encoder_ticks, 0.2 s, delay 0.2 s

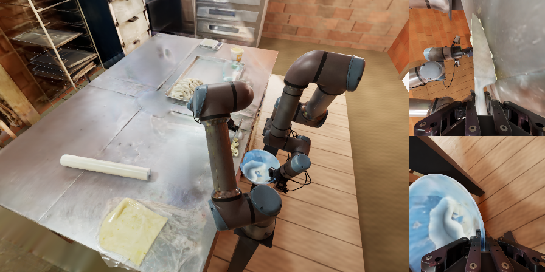R joints 176 -61 145 -165 -105 32, -43 -5 -110, 25 -17 -95, -79 53 -31, 6. L joints 34 -44 82 -72 -141 80, 234 -174 55, -94 0 -35, 33 -28 -90, 25. Camera 77 727 949, 25 -63 -73, -93 -37 0
4048,1350,3702,175,854,2410,6,2430,1551,2977,1234,446,2957,25

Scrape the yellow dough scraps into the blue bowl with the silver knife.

4048,1350,3702,175,854,2410,0,2358,1481,3124,1100,388,2888,0
